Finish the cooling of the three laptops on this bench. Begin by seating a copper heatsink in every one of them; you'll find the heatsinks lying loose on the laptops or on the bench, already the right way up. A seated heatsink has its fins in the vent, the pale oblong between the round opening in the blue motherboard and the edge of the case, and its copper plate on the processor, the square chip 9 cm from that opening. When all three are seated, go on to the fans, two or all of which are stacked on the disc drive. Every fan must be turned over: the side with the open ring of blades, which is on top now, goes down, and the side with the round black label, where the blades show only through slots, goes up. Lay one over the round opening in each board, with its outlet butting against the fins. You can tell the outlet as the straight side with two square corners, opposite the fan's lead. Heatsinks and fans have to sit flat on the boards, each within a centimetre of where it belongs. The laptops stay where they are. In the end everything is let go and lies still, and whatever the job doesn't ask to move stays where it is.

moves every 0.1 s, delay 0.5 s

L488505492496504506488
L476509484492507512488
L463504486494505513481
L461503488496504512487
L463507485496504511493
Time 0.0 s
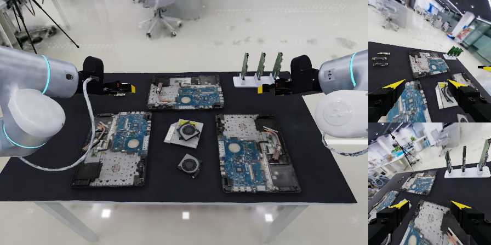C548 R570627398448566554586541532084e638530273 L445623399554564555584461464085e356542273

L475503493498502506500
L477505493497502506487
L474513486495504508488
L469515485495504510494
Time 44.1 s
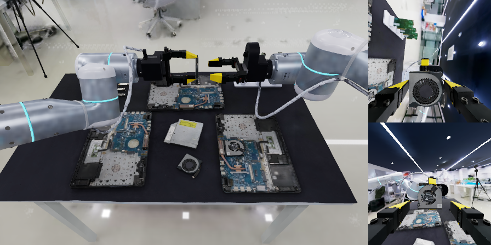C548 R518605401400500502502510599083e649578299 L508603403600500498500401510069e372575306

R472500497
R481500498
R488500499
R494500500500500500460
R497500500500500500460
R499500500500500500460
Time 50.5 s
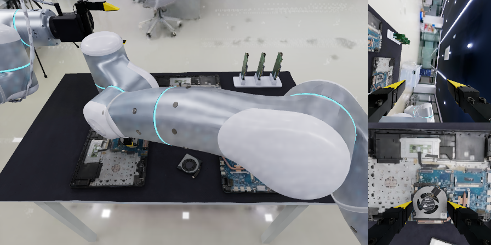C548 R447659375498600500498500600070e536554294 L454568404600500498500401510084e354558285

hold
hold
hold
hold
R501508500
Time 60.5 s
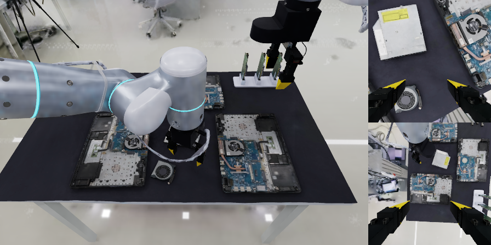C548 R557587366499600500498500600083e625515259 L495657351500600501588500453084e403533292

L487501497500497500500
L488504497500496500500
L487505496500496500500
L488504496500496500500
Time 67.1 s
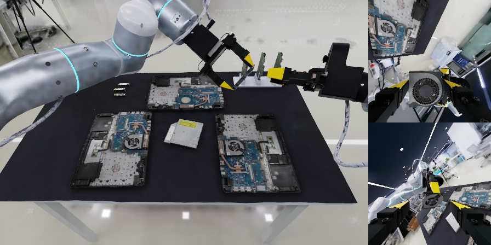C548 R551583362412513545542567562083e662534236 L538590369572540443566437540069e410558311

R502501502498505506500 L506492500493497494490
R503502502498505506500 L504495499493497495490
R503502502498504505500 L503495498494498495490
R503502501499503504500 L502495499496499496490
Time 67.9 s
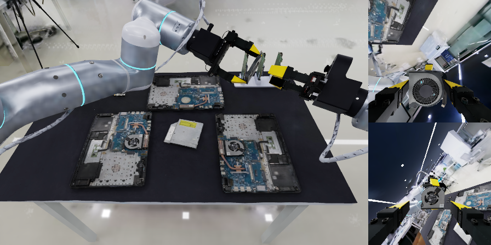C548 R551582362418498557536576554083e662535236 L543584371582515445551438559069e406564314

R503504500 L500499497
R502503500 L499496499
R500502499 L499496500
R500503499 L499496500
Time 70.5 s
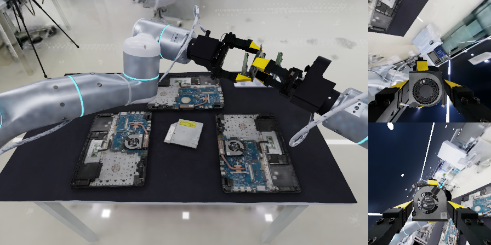C548 R543582370423490563530581550070e655530246 L545582372586500448542441569071e403567314

hold
R505501496 L494500504
R511502492 L488500508
R503511503497500496490 L477494510
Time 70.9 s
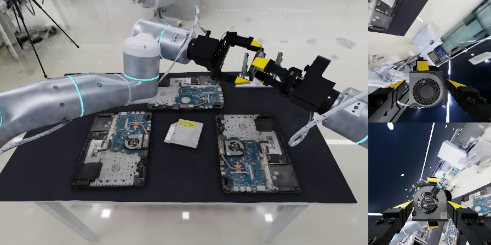C548 R543582370423490563530581550070e655530246 L545581371585500448542441569084e402567314

R492520516495501492490 L468488510
R482524522495500489490 L463484510
R484518515496499492490 L473489508
R483516516496499492490 L475487505
R482519521494500490490 L473482500
R476520524495500488490 L468478501
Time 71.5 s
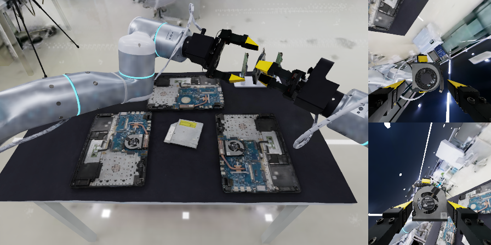C548 R545586372424496564535582546070e653529247 L538579373585499447542441569084e400567313

R479514516497499491490 L475483502
R480515517497499492490 L475483502
R481518522495500490490 L473481499
R477521525494499488490 L469477500
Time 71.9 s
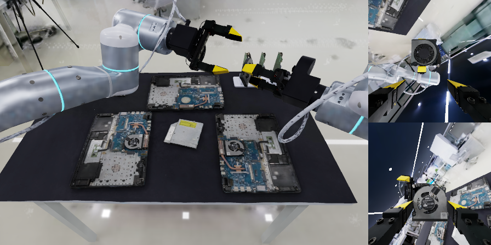C548 R540593378424508565543581540070e644525255 L529574375585499448542441569084e394564311

R478515516497498491490 L476482502
R479516516497499491490 L476482501
R482520521495500490490 L473480499
R477522524495499487490 L468476500
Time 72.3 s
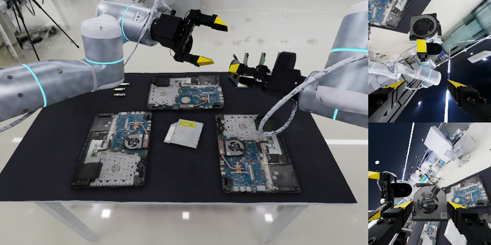C548 R534599387426522564552578533070e630520264 L519567374585500448542441569084e388560308

R481517516497499490490 L475482502
R481518516497499490490 L479485503
R482522521494500490490 L480486500
R479525524495499487490 L478484501
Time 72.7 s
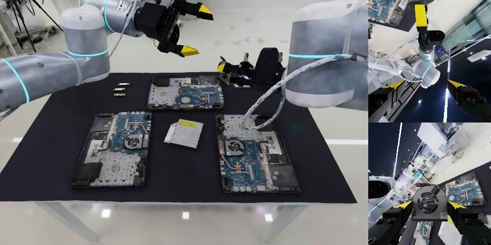C548 R528605395429535562561575527070e612516271 L509559374585500448542441569084e383557304

R484519516497499490490 L483488502
R486519516498499490490 L487491502
R485522520495500489490 L489493500
R482526523495500488490 L488493501
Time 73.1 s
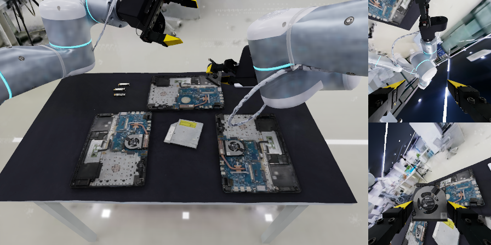C548 R521612404435550558570568520070e589516275 L500552374585500448542441569084e379554301

R486520516497499490490 L491494502
R487521516497499490490 L495497502
R487524520495500490490 L498499500
R484528523495500488490
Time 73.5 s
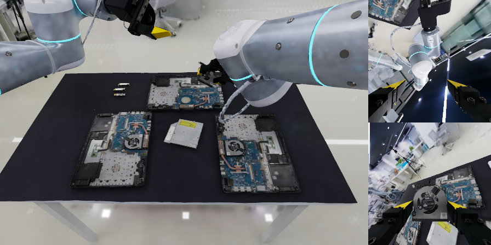C548 R515620412442562554578560515070e569520279 L494548374585500448542441569084e377553299

R490523517497500491490
R491525515497499491490e477526512
R491530517494500489490
R488533520493500488490
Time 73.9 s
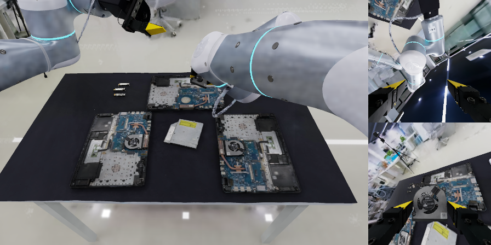C548 R510626417450571549584552511070e555527281 L492546374586500448542441569084e376553299

R493523514497500492490
R494524513496500491490
R494528513493501488490
R493524514495499489490
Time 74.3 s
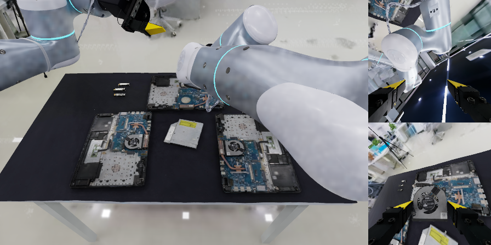C548 R504636425461581543591540507070e542538286 L492546374586500448542441569084e376553299

R495524511495499489490
R498522509494500489490
R497518509495500490490
R498512507497500494490
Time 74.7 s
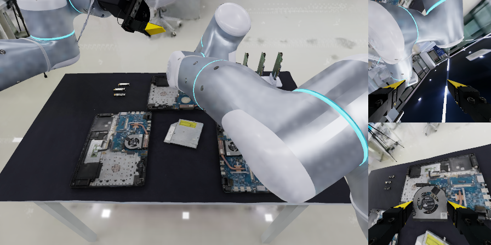C548 R500645429473590535596528503070e534550290 L492546374586500448542441569084e376553299

R499510506496500493490
R502511504494500490490
R499509506496499491490
R498508505497500495490
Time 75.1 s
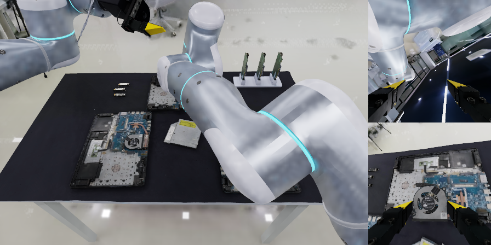C548 R499653432487595527599514501070e531562295 L492546374586500448542441569084e376553299

R499508504
R502507503
R503508501
R503508501
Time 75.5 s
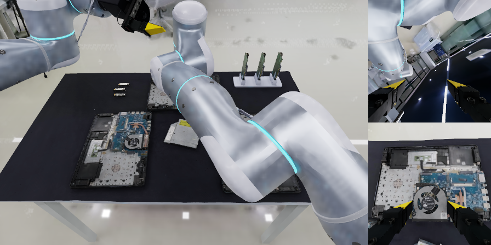C548 R498656433498598520600502500070e530570299 L492546374586500448542441569084e376553299

R503508500
R503505500
R502503500
R502503500
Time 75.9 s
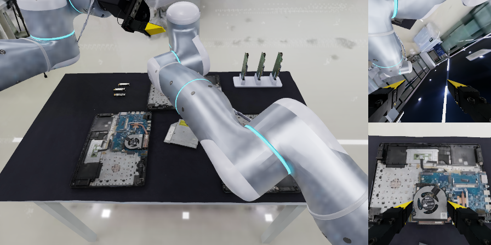C548 R498658434500598519600500500070e531575301 L492546374586500448542441569084e376553299

R502502500
R502502500
R502502500
hold
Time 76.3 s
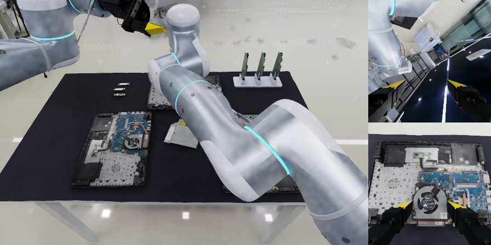C548 R498659434500598519600500500070e531575302 L492546374586500448542441569084e376553299

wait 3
R500507500
R500515500
R500518498
R500517496
R499509496
R498503494
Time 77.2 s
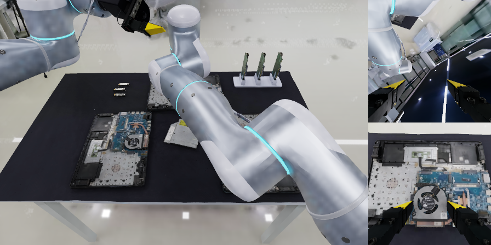C548 R498660434500598519600500500070e531576302 L492546374586500448542441569084e376553299

R498499496500499500514
R497497497500499500514
R498498499501500500512
R498497500
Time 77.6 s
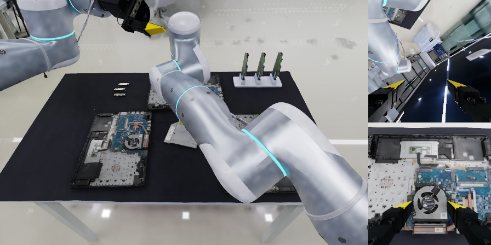C548 R499665433500598519600500499070e530577302 L492546374586500448542441569084e376553299

R498498499
R498498500
R499498500
R500494500
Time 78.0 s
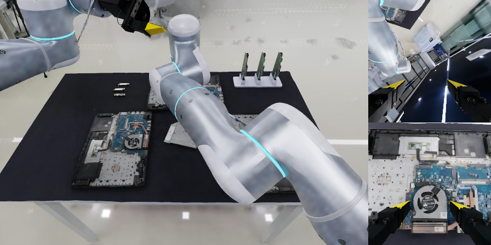C548 R498666432500598519600500500082e529577301 L492546374586500448542441569084e376553299

R501491500
R501479500
R501469501
R519460503505498504500
R538457504509496509500
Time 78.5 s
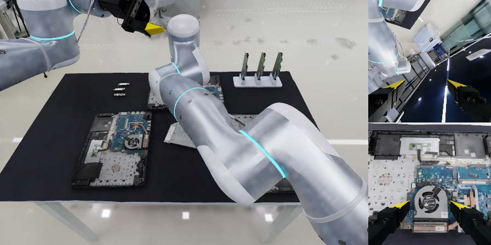C548 R498665432500598519600500500083e529576300 L492546374586500448542441569084e376553299

R555459497508498510500e524433481
R558460495508499511500e533437485
R551464493507498512500
R548466494507498512500
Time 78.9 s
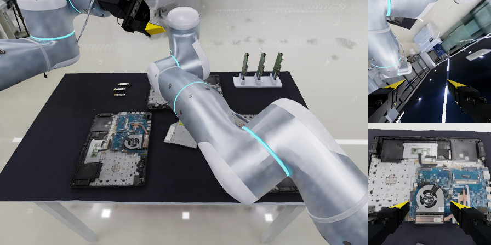C548 R499658432499598520600501502083e530571299 L492546374586500448542441569084e376553299

R537473496508497512500
R528479497509497512500
R515490496504499508500
R506499496499501503500
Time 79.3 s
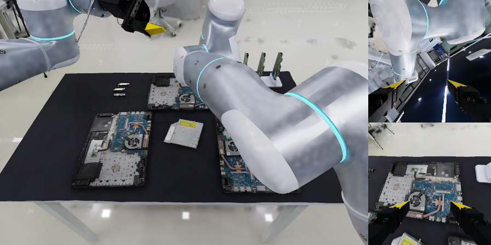C548 R519641433482592535598515511083e540548293 L492546374586500448542441569084e376553299

R501501499
R500502499
R500502499
R500502499
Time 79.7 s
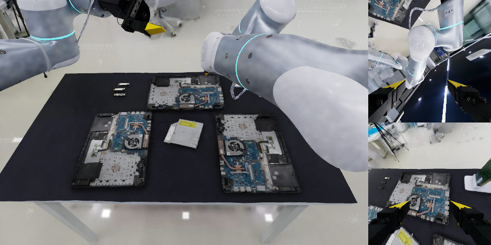C548 R530632433468584544595527518083e551537290 L492546374586500448542441569084e376553299

R500502499
hold
hold
hold
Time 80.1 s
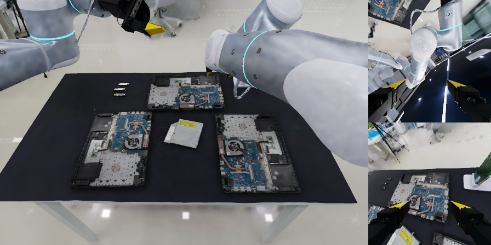C548 R530632432468584544595527517083e553536290 L492546374586500448542441569084e376553299

hold
hold
hold
hold
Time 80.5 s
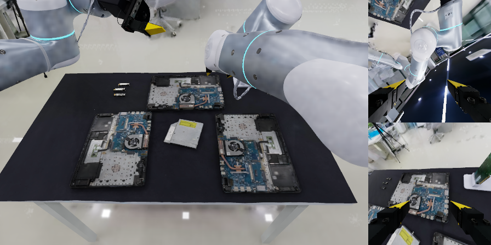C548 R530632432468584543595527517083e553536290 L492546374586500448542441569084e376553299

hold
hold
hold
hold
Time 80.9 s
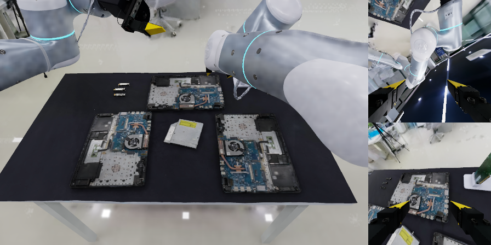C548 R530632432468584543595527517083e553536290 L492546374586500448542441569084e376553299

hold
hold
hold
hold
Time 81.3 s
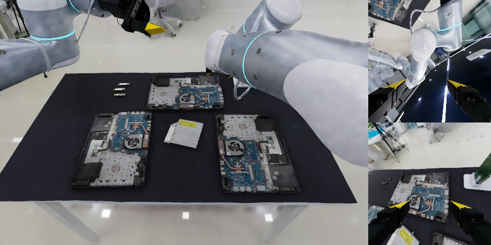C548 R530632432468584543595527517083e553536290 L492546374586500448542441569084e376553299

done
